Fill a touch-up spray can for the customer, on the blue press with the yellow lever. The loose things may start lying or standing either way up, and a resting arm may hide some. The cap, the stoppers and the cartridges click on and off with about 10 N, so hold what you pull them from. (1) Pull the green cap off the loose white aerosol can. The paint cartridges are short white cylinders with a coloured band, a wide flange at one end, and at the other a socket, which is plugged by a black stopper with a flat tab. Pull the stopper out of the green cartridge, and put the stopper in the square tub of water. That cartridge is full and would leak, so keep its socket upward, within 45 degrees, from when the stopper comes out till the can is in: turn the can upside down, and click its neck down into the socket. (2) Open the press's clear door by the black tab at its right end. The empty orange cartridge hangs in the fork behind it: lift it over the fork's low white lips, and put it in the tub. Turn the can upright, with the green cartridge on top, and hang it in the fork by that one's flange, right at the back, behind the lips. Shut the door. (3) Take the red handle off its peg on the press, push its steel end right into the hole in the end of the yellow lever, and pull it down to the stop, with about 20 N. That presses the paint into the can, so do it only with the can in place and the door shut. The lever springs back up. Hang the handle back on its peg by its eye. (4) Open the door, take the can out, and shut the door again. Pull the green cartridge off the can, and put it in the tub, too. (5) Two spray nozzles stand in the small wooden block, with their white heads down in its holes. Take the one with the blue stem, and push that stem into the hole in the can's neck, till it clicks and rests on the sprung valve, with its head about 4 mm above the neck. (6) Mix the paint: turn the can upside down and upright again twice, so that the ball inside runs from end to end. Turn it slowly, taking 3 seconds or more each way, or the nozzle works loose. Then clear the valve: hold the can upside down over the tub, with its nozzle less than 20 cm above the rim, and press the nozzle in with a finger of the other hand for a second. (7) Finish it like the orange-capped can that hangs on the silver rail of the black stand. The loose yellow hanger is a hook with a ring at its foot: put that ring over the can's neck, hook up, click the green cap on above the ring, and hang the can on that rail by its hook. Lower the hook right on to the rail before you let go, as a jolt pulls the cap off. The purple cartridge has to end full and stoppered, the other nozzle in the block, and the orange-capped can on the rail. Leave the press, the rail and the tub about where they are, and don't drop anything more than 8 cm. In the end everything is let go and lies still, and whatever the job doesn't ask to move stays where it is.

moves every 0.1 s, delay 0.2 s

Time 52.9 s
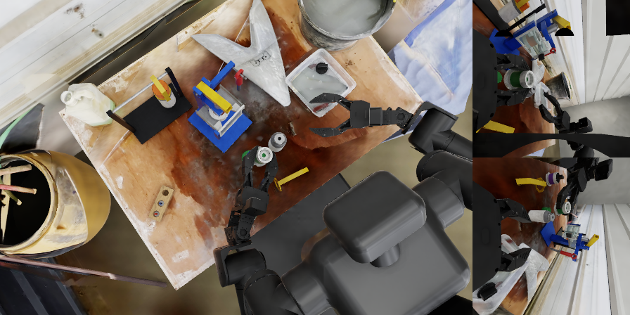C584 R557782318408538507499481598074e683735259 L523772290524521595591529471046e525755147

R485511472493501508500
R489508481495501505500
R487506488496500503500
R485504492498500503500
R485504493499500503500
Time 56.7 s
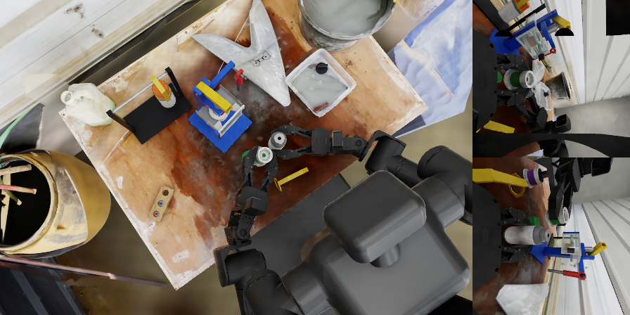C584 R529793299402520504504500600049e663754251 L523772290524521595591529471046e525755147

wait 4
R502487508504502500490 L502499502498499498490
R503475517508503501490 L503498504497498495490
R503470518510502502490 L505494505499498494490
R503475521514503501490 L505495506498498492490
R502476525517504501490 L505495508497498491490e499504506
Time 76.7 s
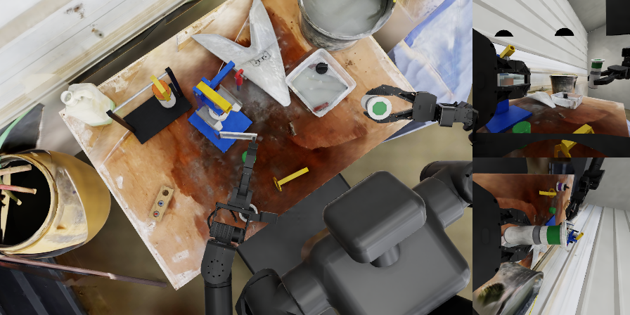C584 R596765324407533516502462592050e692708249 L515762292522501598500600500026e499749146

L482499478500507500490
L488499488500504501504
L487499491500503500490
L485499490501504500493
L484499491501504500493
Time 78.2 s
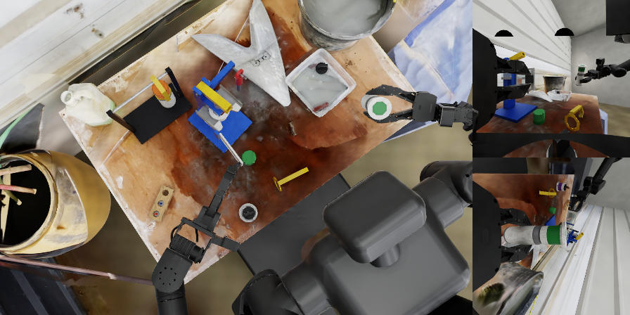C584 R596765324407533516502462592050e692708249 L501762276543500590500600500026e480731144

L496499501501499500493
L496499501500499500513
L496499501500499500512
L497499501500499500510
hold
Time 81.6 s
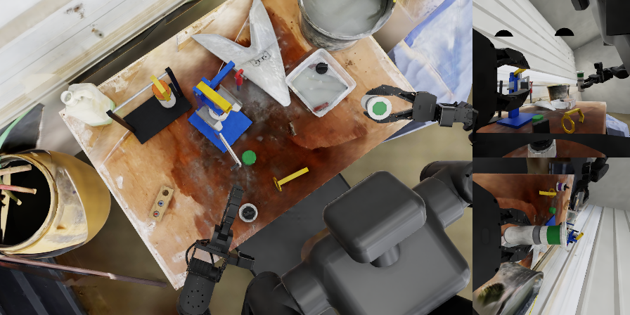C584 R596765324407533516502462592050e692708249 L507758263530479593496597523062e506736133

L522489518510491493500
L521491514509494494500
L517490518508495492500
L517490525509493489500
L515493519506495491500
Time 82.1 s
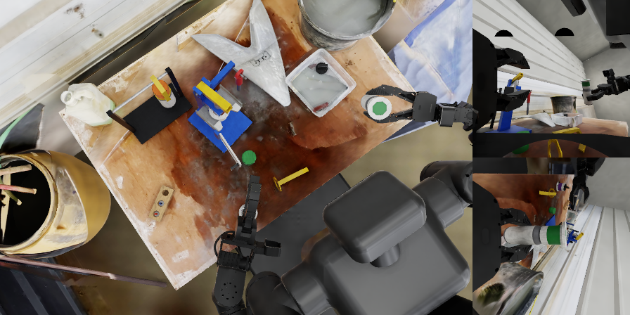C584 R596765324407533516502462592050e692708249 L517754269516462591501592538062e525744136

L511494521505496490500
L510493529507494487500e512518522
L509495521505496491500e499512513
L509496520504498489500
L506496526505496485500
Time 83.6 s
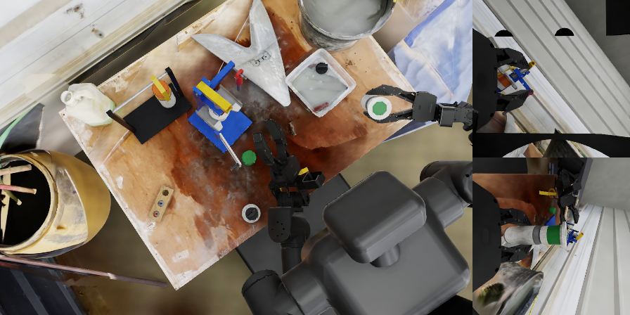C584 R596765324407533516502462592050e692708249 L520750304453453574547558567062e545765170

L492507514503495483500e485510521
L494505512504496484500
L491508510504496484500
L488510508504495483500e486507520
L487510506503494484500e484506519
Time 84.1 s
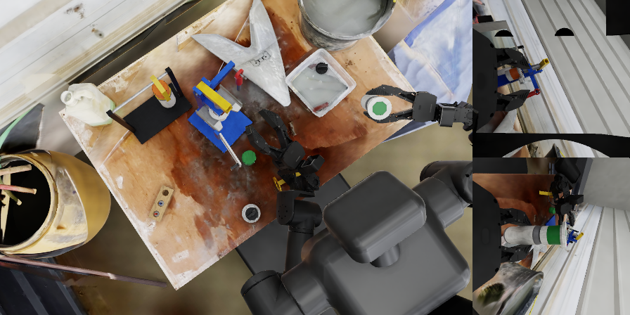C584 R596765324407533516502462592050e692708249 L513756311431470566557533575062e542769181

L487509505503495484500
L485512502503494484500
L483512500503493485500e488503514
L490506501502496491500e485503511
L491503502501498496500
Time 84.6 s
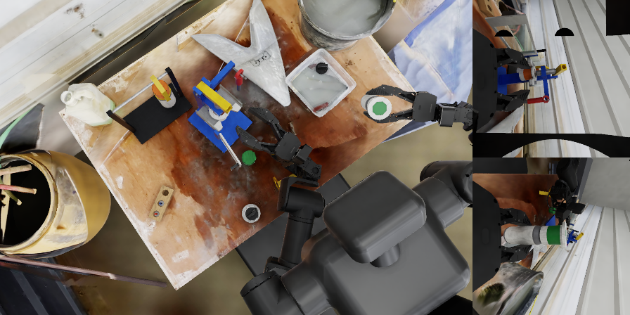C584 R596765324407533516502462592050e692708249 L505763312417492555554510583062e538771189

L490504501500499496500
L489504500501498495500
L491503500501498496500e481502508
L493503500500498497500e475503509
L494498503501499499500
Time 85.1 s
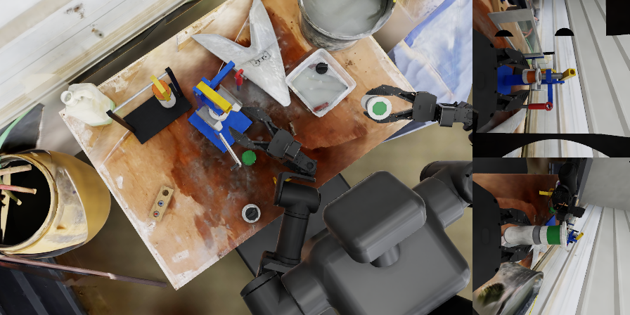C584 R596765324407533516502462592050e692708249 L500767313414501551551503586062e534771193

L495499502501500498500
L494502500501499497500
L494502500e489501504
L497501500e489501504
L499498501
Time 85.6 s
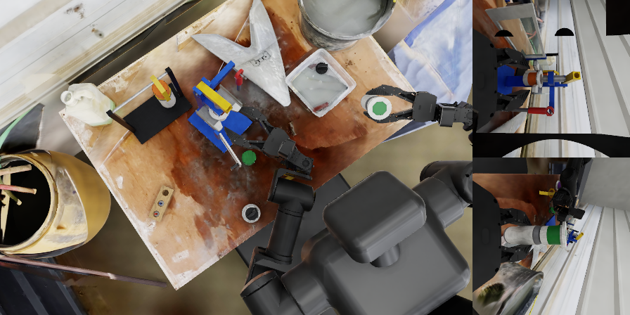C584 R596765324407533516502462592050e692708249 L496768313413505549549500587062e529772195

hold
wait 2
L491501506
L484502511
L484501509
L487501506
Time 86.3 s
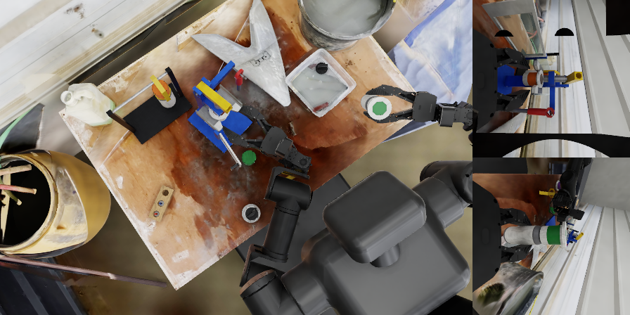C584 R596765324407533516502462592050e692708249 L494768315413505550550500587062e525772196

L488501506e486499508
L488501506e484499508
L490498505
L492499503
L493501502
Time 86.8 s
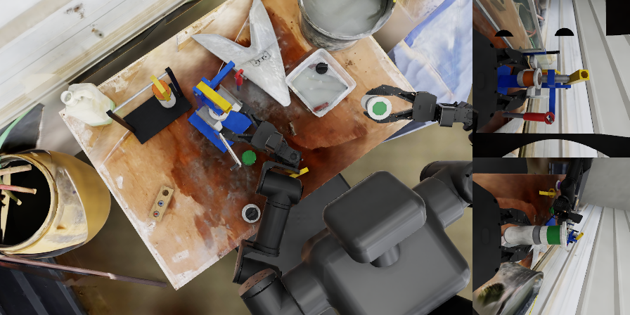C584 R596765324407533516502462592050e692708249 L488769318413505550550500587062e520772200

L495501502
L495501501e491499504
L496500500499499500460e491499504
L497499500500499500460
L500499501500500500460
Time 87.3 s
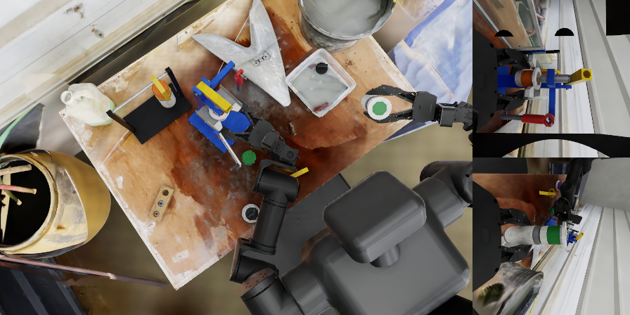C584 R596765324407533516502462592050e692708249 L486769319413505549550500587057e518772201

L500500500500500500460
L500500500500500500460
L500499500500500500460
hold
hold
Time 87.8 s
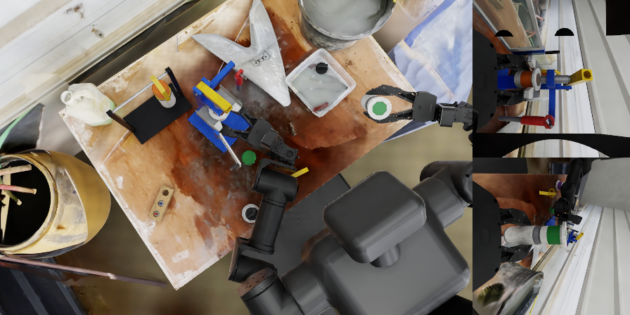C584 R596765324407533516502462592050e692708249 L486769319413505549549500587045e517772201

hold
L500499500
L500497500
L500494500
L500496500
L500498500
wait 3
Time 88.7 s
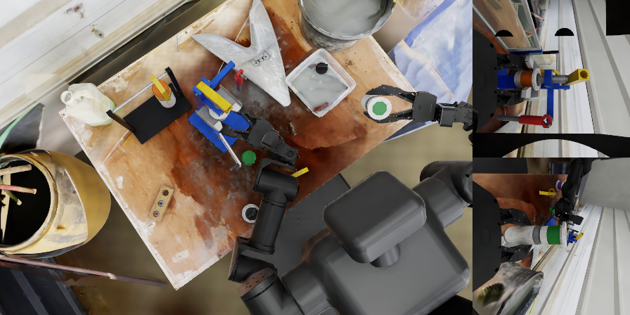C584 R596765324407533516502462592050e692708249 L486768319413505549549500587046e517772201

L500500499
L501501498
L502501497
L504501497
L504500497
L505500495
L506500494
L507500494
L507500494
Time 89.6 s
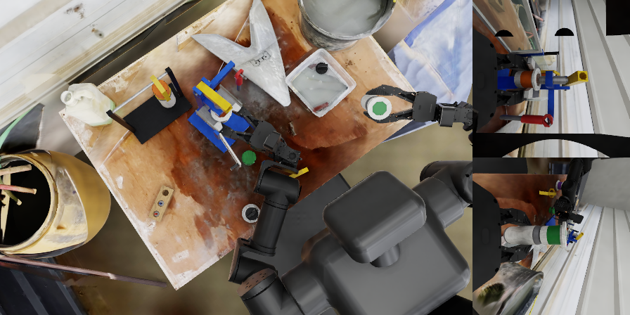C584 R596765324407533516502462592050e692708249 L487768317413505549549500587046e518772200

L507500494
L507500494
L507500494
L507501494
L507501494
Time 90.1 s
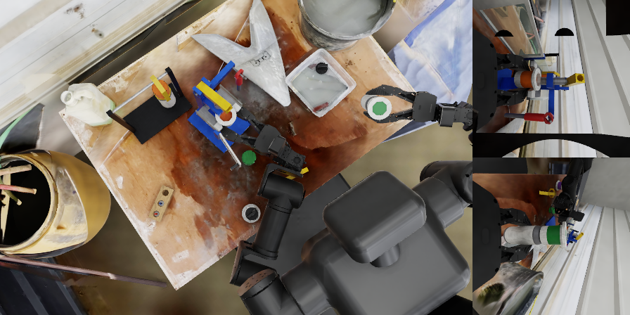C584 R596765324407533516502462592050e692708249 L491768314413505549549500587046e519772198

L507500494
L509499492
L510499490e511500490
L518497484e516500483
L524496478501501499490
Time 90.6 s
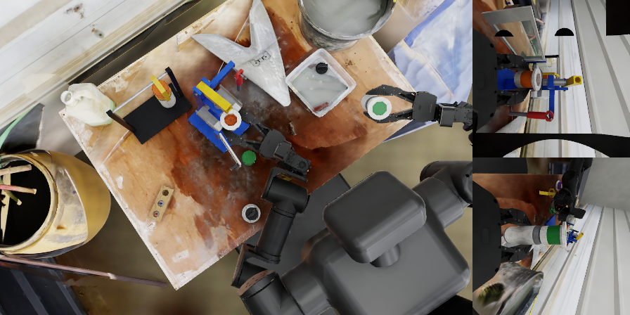C584 R596765324407533516502462592050e692708249 L494768311413505549549500587046e520772195

L527496482505509498490
L527496488509515497490
L526498492509517497490e490495470
Re500499501 L517500496504510498490e492497485
L515501496504509499490
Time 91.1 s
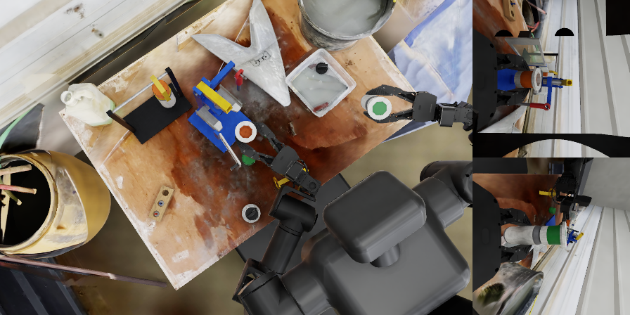C584 R596765324407533516502462592050e692708249 L505765304419502559558493581045e521771185

L524497501507516499490
L530501501506519499490
L532501504504519499490
L533501506503519500490
L534500509502519501490
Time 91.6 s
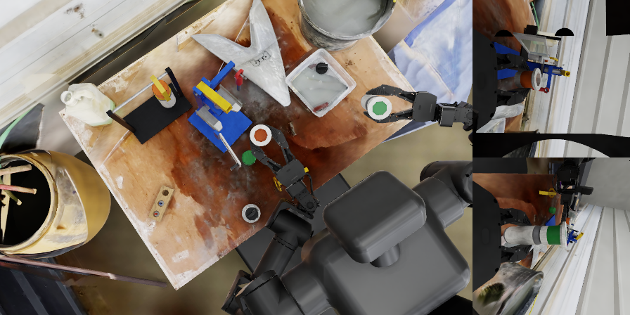C584 R596765324407532516502462592050e692708249 L519765303441497580579482558045e513769177

L535501511501518502490
L521500507501511502490
L520501508500511502490
L529502513498515503490
L522501511499511503490
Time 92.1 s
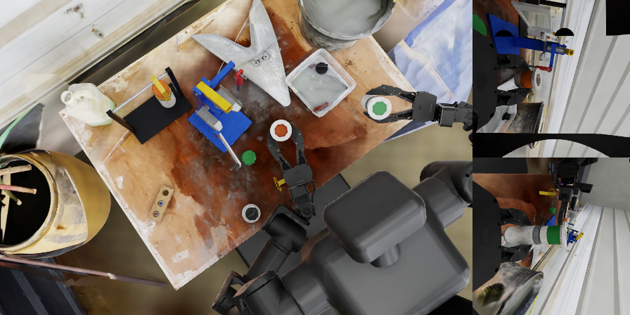C584 R596765324407533516502462592050e693708249 L534765308467494594593483532045e506768177

L521499512498510504490
L528503517496514505490
L522499514498511504490
L519500516497510505490
L526503521494513507490
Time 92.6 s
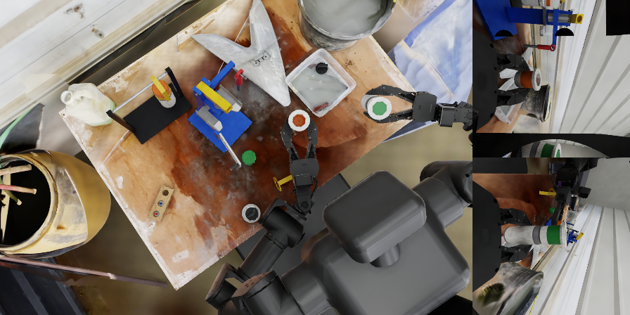C584 R596765324407533516502462592050e693708249 L548766315490497599599490510045e502768182

L518498516496509505490
L516499517495508506490
L522505523492512509490
L513498517496508506490
L510499519495507506490
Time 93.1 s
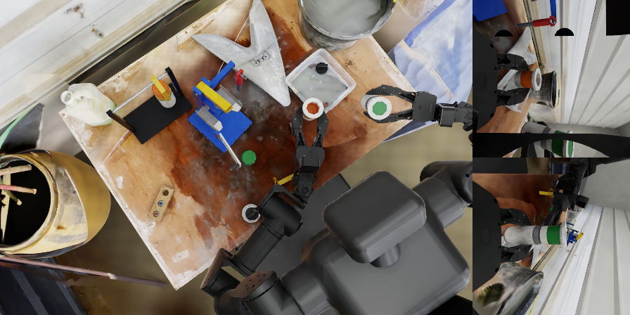C584 R596765324407533516502462592050e693708249 L557769323506508600600500494046e498768190

L516508524491510509490
L512503530491511511490
L509508529489510511490
L505510530489509511490
L503512529488509512490
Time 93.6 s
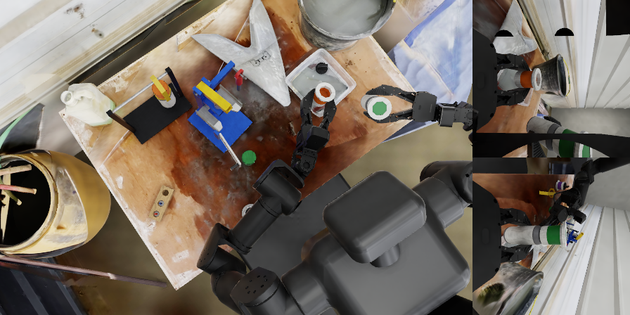C584 R596765324407533516502462592050e693708249 L566773334523525594596512473046e496766206

L497518529488508512490
L495521528488507511490
L494516518492504507490
L497518509497502503490e495490513
L499528504497501502490e496494506
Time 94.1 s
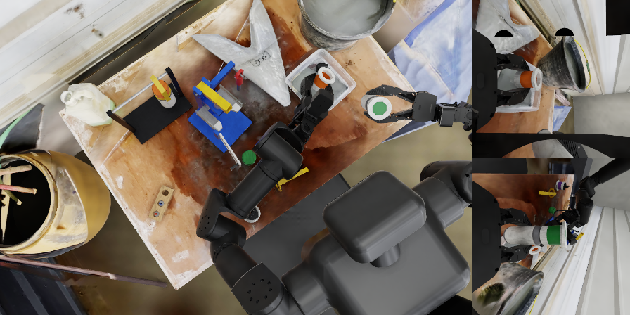C584 R596765324407533516502462592050e693708249 L568782348530552580586523453046e496757231

L497524502498500503490
L499512502
L500507501
L499506500500500500518
L500503500499501500518
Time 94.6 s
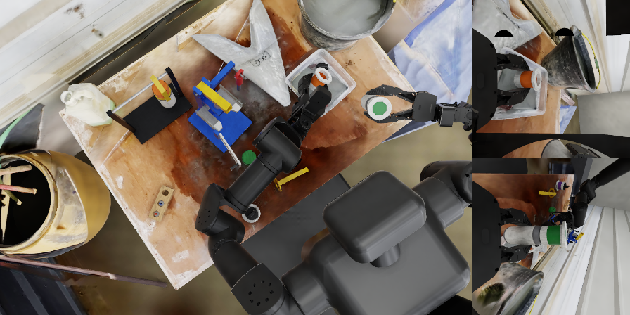C584 R596765324407533516502462592050e693708249 L567791350529555578584524452046e495755234

L499502500499500500515
L499501501500500500507
hold
hold
hold
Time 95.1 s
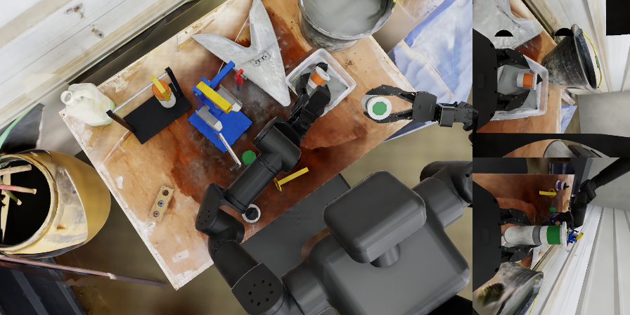C584 R596765324407533516502462592050e693708249 L567792350530555578584524451061e495755234

hold
hold
hold
L499498499
L499495498
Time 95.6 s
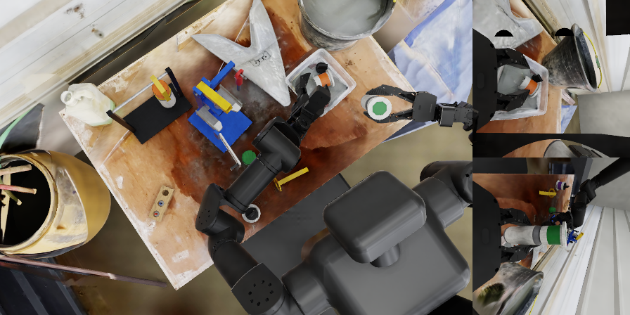C584 R596765324407533516502462592050e693708249 L567792350530556578584524451061e494754234

L498481495
L497468492
L498474496e490492504
L500489499e494494503
hold
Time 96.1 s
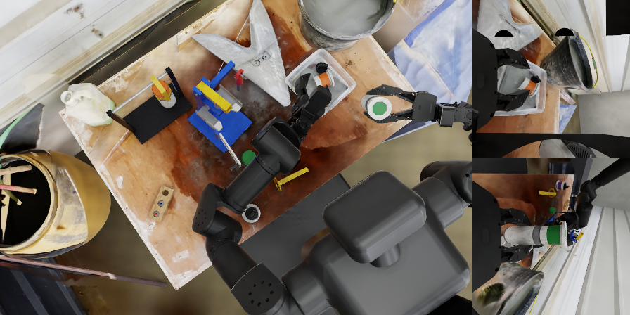C584 R596765324407533516502462592050e693708249 L566785348530556577584523451061e493754234

hold
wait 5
R491502496499500500490 L494487499502500501500
R482503491498501501490 L488473498504501502500
R477503487 L484464500506502503500
R485502492 L489475500504502502500
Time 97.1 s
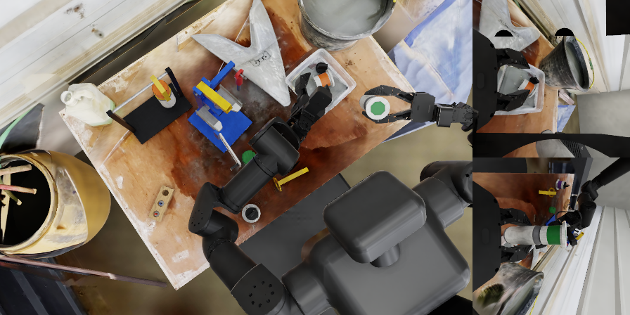C584 R594766323407533516503463593050e692708249 L565781347529555578583525451061e490752234

R485502494499501501490 L487479496505502503500
R480504493498502501490 L481476493506502504500
R476502490 L477471493508503505500
R484501493 L485479496506502503500
R484501494499501501490 L485481493506502504488
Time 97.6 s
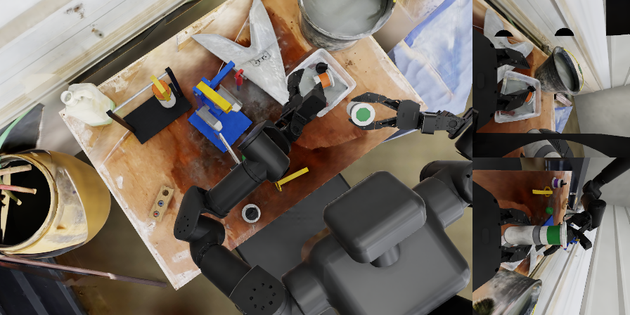C584 R585768319407532517505465594050e692711249 L556768345529549582580535451061e480747231

R479503494498501501490 L481477488507503505488
R475502491498500502490 L476474488509503506490
R483501494e496511499 L486482492506503504500
R483501494499501501490e496512498 L486484489506503504500
R479502495498502501490 L481480485508503506500
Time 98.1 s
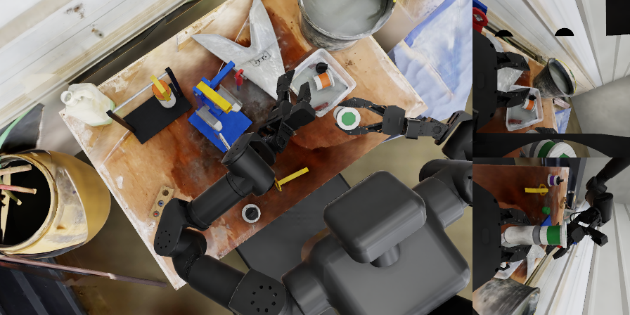C584 R575769315407531518507467594050e691714250 L546757340529541586574547452051e469740223

R475501493 L477479482509503507500
R483500495499500502490 L487485487506503504500e489494479
R482500496 L486488486506502504500e490495476
R478503496499501501490 L482484481508503505500
R474501494498501502490 L478483477508503507500
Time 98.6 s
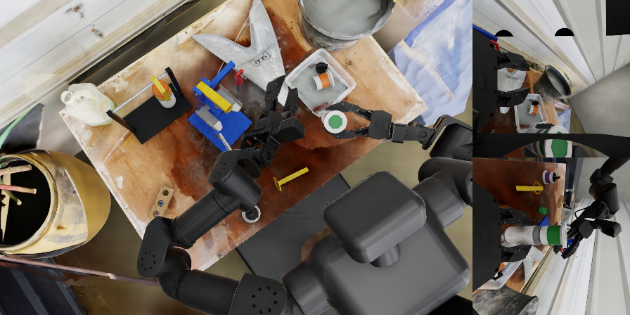C584 R567771313407530519509470595050e689720251 L537748333530533589567560456050e461734212

R482499495 L487489484506502505500
R482500497499500502490 L488490483506503505500
R478502498498500501490 L483489477507503506500
R474501496498500502490 L478488474508502507500
R482498497 L488493482505502505500
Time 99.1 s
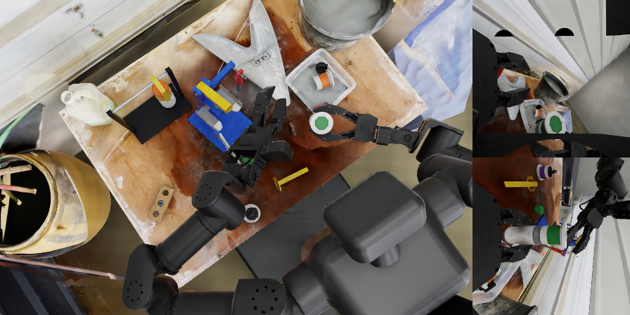C584 R557773312407530520512474596050e687726254 L528741323531524592558572462050e455727196

R482500498499500501490 L488495481505502505500
R478502499498501501490 L485492475508503507500
R474499498498501502490 L481493471508502508500
R482498498 L488496481504502504500
R482498499499500502490 L489498480504502504500
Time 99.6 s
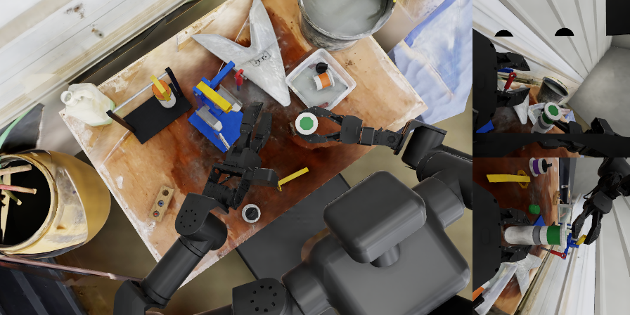C584 R548775311406529520513477596050e683734257 L520736313533516593548582469050e453718180

R478501500498501502490 L484497473507502507500
R474501500498501503490e480524500 L480499470507501508500
R482500500 L487501480504500505500
R482500501498501502490 L488503479504501505500
R478502501 L486502472507502507500
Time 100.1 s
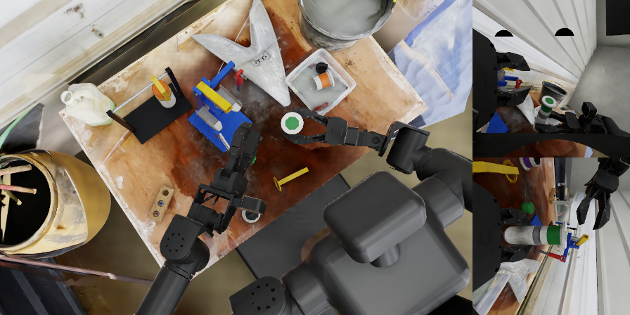C584 R538776310406527520515481597050e677743259 L513733299535508593537590478050e456706163

R474501501498500502490 L481506469506501507500
R482499501 L488505479503500504500
R482500501498500502490 L488507479503500505500
R478502500497501503490 L488508472505501507500
R474502500496501503490 L484512469505501508500e509474491
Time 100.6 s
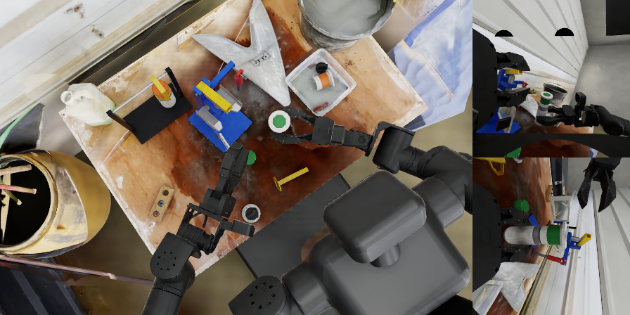C584 R528777311406526520517485597050e668751260 L506734286536502593526596488050e461694153

R482500500 L489509479503501505500e505481497
R482500500498499502490 L490515480502501505500
R478503499497499502490 L490517474504501506500
R474504498497500503490 L487522471503500506500
R482500498498500502490 L491515481502500504500
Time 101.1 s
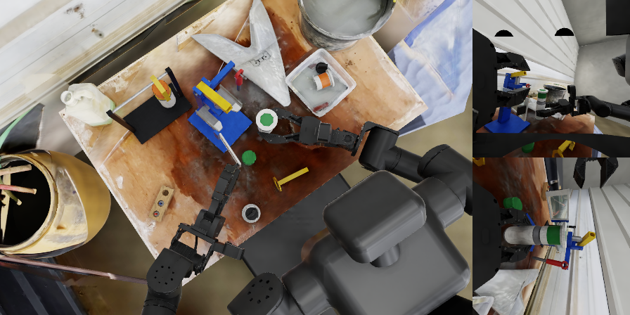C584 R518780311405524520518491598050e660757261 L501738273539497592514599497050e464686149

R483501495498499502490 L492521487501500504500
R480503491497498502490 L492529487501501506500
R479504489496498502490 L491532487500501505500
R485502493498499502490 L493522491500500504500
R487502493499499502490 L498518501
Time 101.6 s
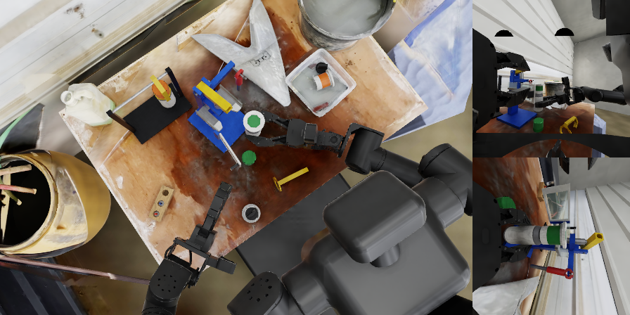C584 R509782308404522517517497598050e652761261 L497749263540497591505600502050e465686149

R488501493 L501515508499501501500
R489500493499498501490e494502508 L502514509
R491499495e496502509 L500511508
R493499496 L500509506
R493499496 L500508505499500502500
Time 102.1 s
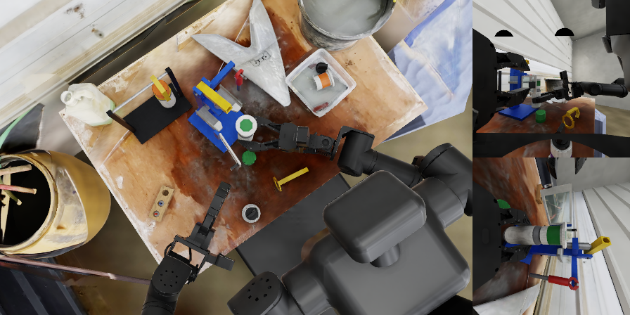C584 R504784305403521515515500599050e648763261 L497757265541498591502600501050e462692151

R493498497 L500508504
R494498497 L501506504
R494498497e498501507 L500507504
R494498496500499501490e498500509 L500507504
R496498497 L499505502
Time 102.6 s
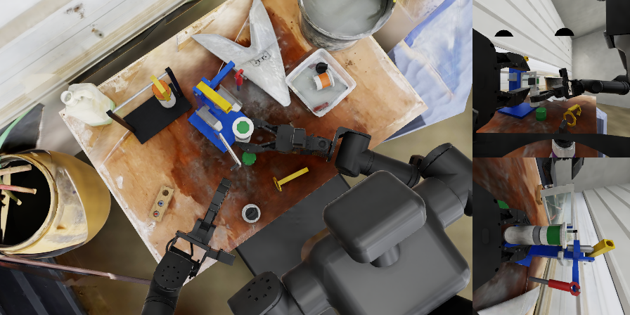C584 R502785304403521515515500599050e646764262 L497760267541499591501600500050e461695153

R498498499 L499502501
R498498499 L499502500
R498497499
R498497499
R498497499
R498497499
R498497499
R499498500
hold
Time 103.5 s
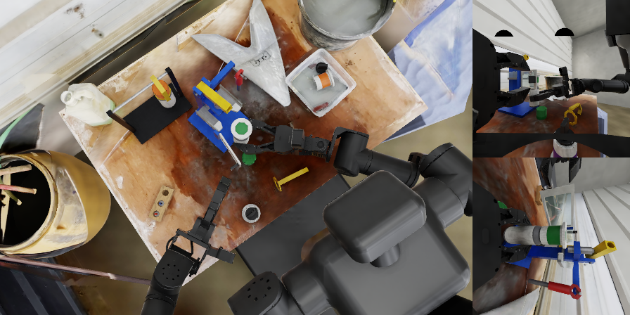C584 R501785303403521514514500599050e645764265 L497761268541500591500600500050e460696154

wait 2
R492499507
R485500514500500499490
R485501514
R488501511
R490502509
R492502507e494500514
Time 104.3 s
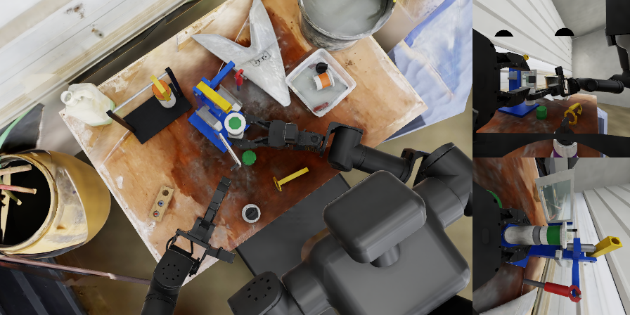C584 R496785307403521514514499599050e641765268 L497762268541500591500600500050e460696154

R492501507e495500515
R493501507
R493500507
R492501506
R492501506
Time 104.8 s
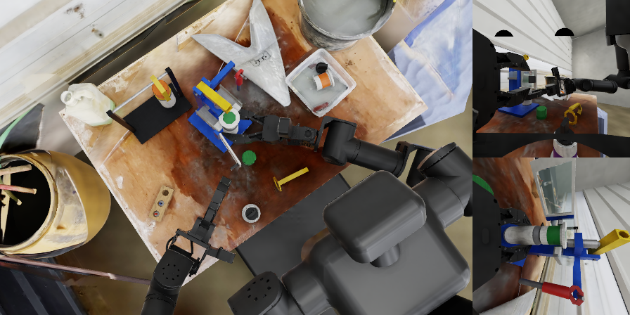C584 R492786311403521514514499599050e637766272 L497762268541500591500600500050e460696154

R492501506e494499512
R493501506e495499514
R493501507
R493500507
R493500506
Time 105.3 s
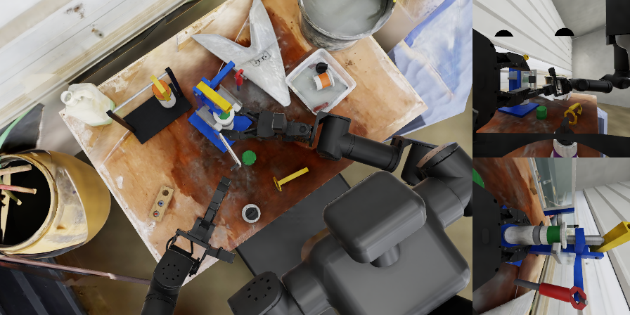C584 R488786314403522514514500599050e634766276 L497762268541500591500600500050e460696154

R495500504
R496501503
R495502504e497498510
R496503502e498498511
R499505501
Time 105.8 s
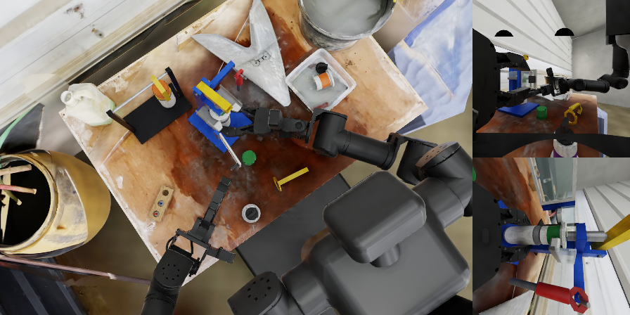C584 R485786317403521514514500599050e631766278 L497762268541500591500600500050e460696154

R500504500
R501503500
hold
hold
R500501500500500499516 L503500505
